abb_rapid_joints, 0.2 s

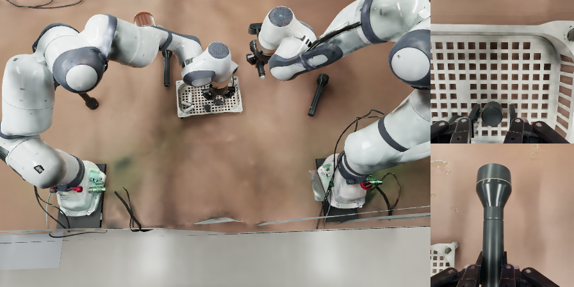R joints 5 10 29 -137 -25 154 51, 441 -215 123, 20 2 -98, 7 -100 -1, 22. L joints -38 42 -24 -101 26 139 -80, 329 -40 24, 0 -1 -100, 7 -100 1, 40. Camera -232 -19 1112, 31 0 -95, -3 -100 -1
T_ROB_R: MoveAbsJ [5.3,9.6,29.4,-137.5,-24.6,154.4,51.0], vmax, fine, tool0;
T_ROB_R: g_MoveTo 22.2;
T_ROB_L: MoveAbsJ [-38.5,42.5,-24.2,-101.4,25.5,138.6,-79.7], vmax, fine, tool0;
T_ROB_L: g_MoveTo 39.8;

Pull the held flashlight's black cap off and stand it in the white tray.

T_ROB_R: MoveAbsJ [7.0,10.7,29.0,-136.4,-27.6,154.3,54.6], vmax, fine, tool0;
T_ROB_R: g_MoveTo 0.0;
T_ROB_L: MoveAbsJ [-35.7,35.7,-26.8,-105.4,23.3,135.5,-78.3], vmax, fine, tool0;
T_ROB_L: g_MoveTo 46.4;
